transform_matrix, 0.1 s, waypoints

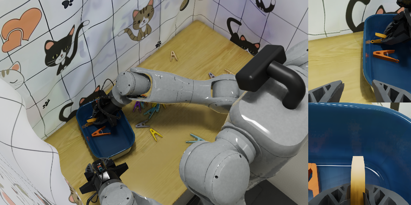R 486 206 24, 35 53 -77, 91 -39 14, 11. L 308 334 140, 79 -21 -57, -26 -97 0, 30. Camera -70 456 1102, 36 -36 -86, -71 -70 0
right matrix: 0.227 0.910 0.348 0.486 0.749 -0.391 0.535 0.206 0.623 0.139 -0.770 0.024; gripper: 0.011
left matrix: 0.550 -0.259 0.794 0.308 -0.148 -0.966 -0.213 0.334 0.822 0.000 -0.570 0.140; gripper: 0.030

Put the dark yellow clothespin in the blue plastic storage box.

right matrix: 0.223 0.911 0.348 0.488 0.748 -0.389 0.537 0.207 0.625 0.141 -0.768 0.025; gripper: 0.031
left matrix: 0.550 -0.258 0.794 0.308 -0.147 -0.966 -0.213 0.333 0.822 0.000 -0.570 0.141
